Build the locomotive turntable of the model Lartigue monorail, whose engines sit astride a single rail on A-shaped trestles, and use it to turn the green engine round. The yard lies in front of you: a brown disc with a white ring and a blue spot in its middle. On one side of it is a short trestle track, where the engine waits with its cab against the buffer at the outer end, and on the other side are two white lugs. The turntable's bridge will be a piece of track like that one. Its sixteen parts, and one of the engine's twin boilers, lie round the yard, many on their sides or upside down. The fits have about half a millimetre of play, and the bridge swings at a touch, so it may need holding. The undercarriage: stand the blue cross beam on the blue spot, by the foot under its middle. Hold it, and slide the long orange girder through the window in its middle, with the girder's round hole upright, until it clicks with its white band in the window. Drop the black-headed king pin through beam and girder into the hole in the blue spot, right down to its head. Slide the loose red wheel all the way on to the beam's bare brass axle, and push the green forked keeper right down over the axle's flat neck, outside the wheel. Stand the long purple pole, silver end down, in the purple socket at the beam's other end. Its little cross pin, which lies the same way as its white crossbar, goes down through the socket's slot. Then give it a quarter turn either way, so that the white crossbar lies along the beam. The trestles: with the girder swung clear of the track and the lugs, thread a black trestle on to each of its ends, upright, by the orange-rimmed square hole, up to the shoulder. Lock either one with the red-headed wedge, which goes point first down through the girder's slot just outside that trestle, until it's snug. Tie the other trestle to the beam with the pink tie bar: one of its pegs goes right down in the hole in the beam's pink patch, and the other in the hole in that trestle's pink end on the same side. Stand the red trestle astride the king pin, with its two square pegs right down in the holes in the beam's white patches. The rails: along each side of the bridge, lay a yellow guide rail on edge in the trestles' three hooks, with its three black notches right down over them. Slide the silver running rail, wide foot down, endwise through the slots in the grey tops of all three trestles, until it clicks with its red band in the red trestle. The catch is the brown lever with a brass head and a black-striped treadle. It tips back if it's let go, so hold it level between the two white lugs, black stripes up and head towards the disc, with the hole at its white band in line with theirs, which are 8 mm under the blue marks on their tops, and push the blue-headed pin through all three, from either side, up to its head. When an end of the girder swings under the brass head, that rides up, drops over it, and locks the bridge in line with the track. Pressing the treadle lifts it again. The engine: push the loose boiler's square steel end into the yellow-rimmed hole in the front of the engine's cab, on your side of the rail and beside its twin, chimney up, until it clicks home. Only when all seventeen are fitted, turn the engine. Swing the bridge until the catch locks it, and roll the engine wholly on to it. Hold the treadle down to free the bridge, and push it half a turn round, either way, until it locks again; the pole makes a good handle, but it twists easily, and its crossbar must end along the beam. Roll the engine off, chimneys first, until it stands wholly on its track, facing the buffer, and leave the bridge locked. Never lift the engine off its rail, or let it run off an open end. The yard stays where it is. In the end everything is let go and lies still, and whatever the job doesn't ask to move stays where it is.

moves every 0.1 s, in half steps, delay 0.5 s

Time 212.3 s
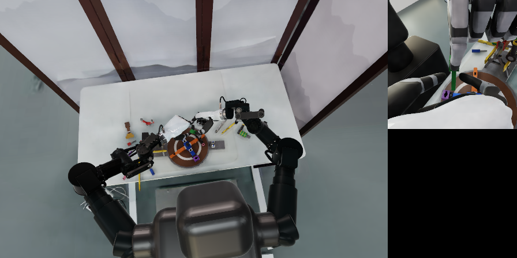C569 R499760346444543429431525568017e582716307 L496756345565576495557457570016e405708283

R526486512502506500500
R517494507
R508498503 L493508503499502508490
L489518508497506516490
